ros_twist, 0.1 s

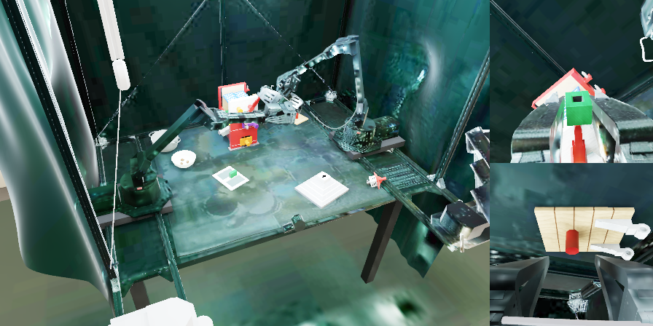R 300 -320 59, 14 -48 -87, 96 30 -1, 44. L 159 -86 267, 100 0 1, 1 -77 -63, 22. Camera -1021 484 936, 73 -30 -62, -38 -93 0

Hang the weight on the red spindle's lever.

right_twist: {linear: {x: 0.000, y: 0.000, z: 0.000}, angular: {x: 0.00, y: 0.00, z: 0.00}}
right_gripper: {position: 0.045}
left_twist: {linear: {x: 0.001, y: 0.013, z: -0.011}, angular: {x: -0.02, y: 0.03, z: 0.02}}
left_gripper: {position: 0.000}
